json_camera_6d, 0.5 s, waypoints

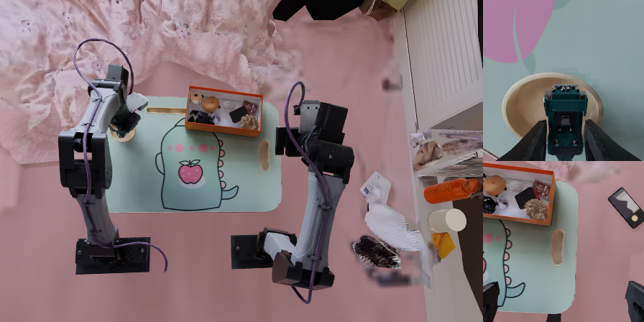R 142 -63 925, -16 -24 96, 99 -2 16, 90. L -372 -112 1149, -13 28 95, 83 56 -5, 26. Camera 1164, 13 -23 -96
{"right": {"position": [0.142, -0.063, 0.925], "rotation": [0.018, -0.970, -0.241, 0.987, -0.021, 0.159], "gripper": 0.090}, "left": {"position": [-0.372, -0.112, 1.149], "rotation": [0.545, -0.780, 0.306, 0.828, 0.559, -0.051], "gripper": 0.026}}

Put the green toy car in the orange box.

{"right": {"position": [0.142, -0.063, 0.925], "rotation": [0.018, -0.970, -0.242, 0.987, -0.021, 0.159], "gripper": 0.090}, "left": {"position": [-0.295, -0.143, 1.105], "rotation": [0.403, -0.882, 0.245, 0.910, 0.416, -0.001], "gripper": 0.000}}
